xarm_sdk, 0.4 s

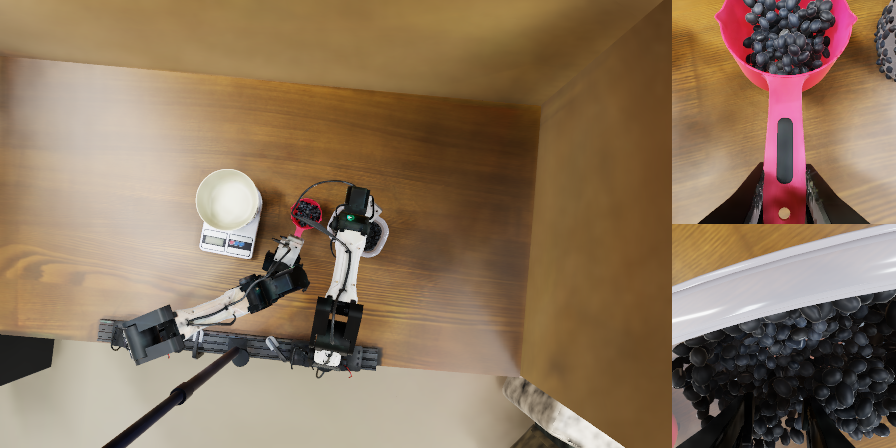R 350 -279 41, 2 0 -100, -59 -81 -1, 25. L 286 -124 39, 64 -17 -75, -28 -96 -2, 20. Camera 271 -250 1342, 7 1 -100, 10 -99 0
right.set_servo_cartesian([350.3, -279.4, 41.3, -179.5, -0.9, -36.3])
right.set_gripper_position(235)
left.set_servo_cartesian([285.6, -124.3, 39.0, -178.8, -41.5, -16.9])
left.set_gripper_position(186)

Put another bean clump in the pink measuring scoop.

right.set_servo_cartesian([351.3, -279.3, 28.0, -180.3, 0.9, -36.3])
right.set_gripper_position(245)
left.set_servo_cartesian([285.8, -124.2, 39.1, -178.9, -41.5, -16.8])
left.set_gripper_position(0)
